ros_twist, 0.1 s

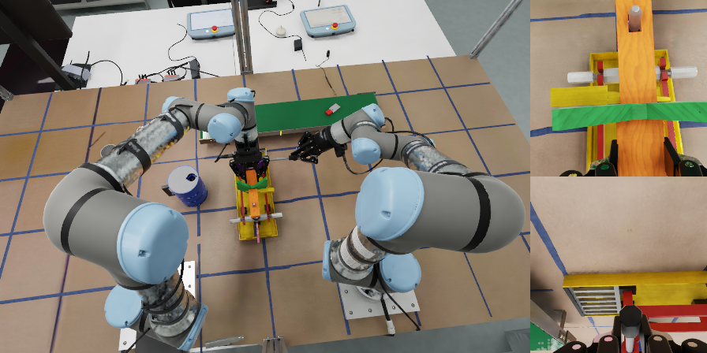R 448 -162 126, 1 72 -69, -100 1 0, 18. L 356 10 147, -51 0 -86, 0 100 0, 39. Camera -36 -11 1019, 42 -3 -91, -11 -99 -2

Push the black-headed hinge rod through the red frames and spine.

right_twist: {linear: {x: -0.001, y: 0.045, z: -0.001}, angular: {x: 0.00, y: 0.00, z: 0.00}}
right_gripper: {position: 0.000}
left_twist: {linear: {x: 0.000, y: 0.000, z: 0.000}, angular: {x: 0.00, y: 0.00, z: 0.00}}
left_gripper: {position: 0.000}
